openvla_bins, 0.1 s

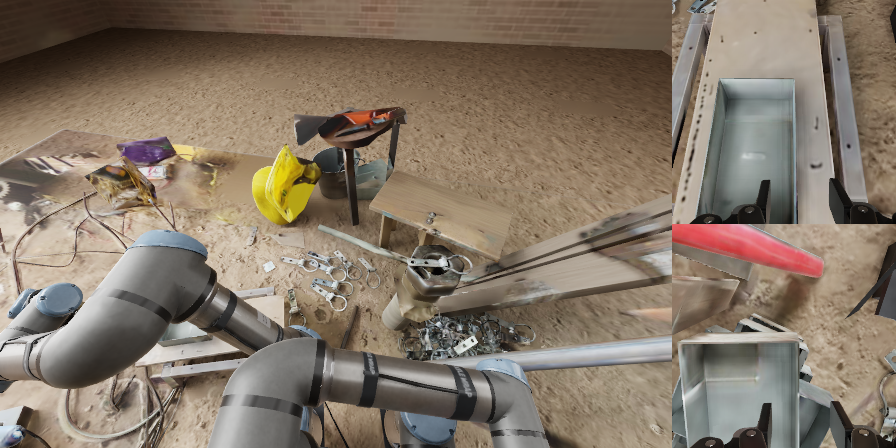R 380 571 571, 3 68 73, -32 -69 65, 44. L -564 341 877, 61 48 63, 14 72 -68, 44. Camera 1090, -3 -68 -73

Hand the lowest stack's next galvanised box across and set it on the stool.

128 131 131 128 128 128 99 128 128 128 128 128 128 128
